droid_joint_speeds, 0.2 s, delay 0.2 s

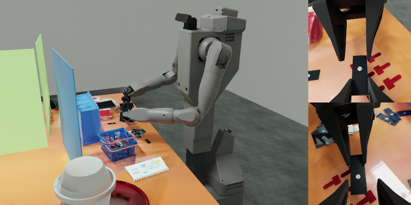R joints 4 -41 13 97 -12 -17 58, 486 -218 65, 24 78 -58, 93 -36 -10, 37. L joints 23 11 -44 -74 -5 1 67, 493 -170 58, -21 -85 -48, -96 28 -8, 21. Camera 954 1706 883, -32 -88 -34, -94 34 0

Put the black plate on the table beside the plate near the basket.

[0.11, 0.11, -0.11, 0.08, -0.03, -0.15, -0.23, 0.57, -0.11, 0.17, 0.12, -0.16, 0.02, 0.04, -0.02, 0.81]
